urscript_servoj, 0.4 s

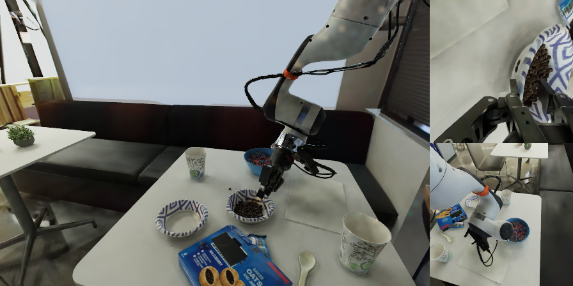R joints -17 44 1 -117 68 132 -64, 528 -17 37, 15 68 -72, 18 70 69, 30. Camera 328 522 471, 54 -74 -40, -82 -57 -2
servoj([-0.3036, 0.7619, 0.0188, -2.0411, 1.1873, 2.3033, -1.1174])
rq_move(169)

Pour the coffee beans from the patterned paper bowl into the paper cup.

servoj([-0.2958, 0.7860, 0.0215, -2.0254, 1.2008, 2.3384, -1.1321])
rq_move(172)
